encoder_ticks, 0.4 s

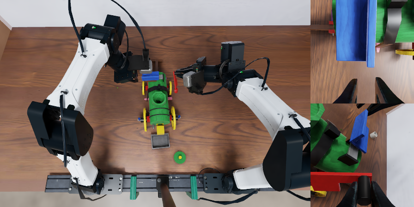R joints 8 97 65 -15 -56 -96, 381 -61 208, 26 87 -41, 67 14 73, 11. L joints -11 114 105 -76 22 73, 373 104 189, 1 -37 -93, -100 -5 1, 18. Camera 56 27 794, 34 0 -94, 0 -100 0
2142,3154,2783,1872,1408,961,11,1920,3345,3241,1181,2297,2883,18

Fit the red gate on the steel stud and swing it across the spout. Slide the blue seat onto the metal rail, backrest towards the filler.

2142,3154,2783,1872,1408,961,0,1921,3331,3231,1182,2299,2881,18
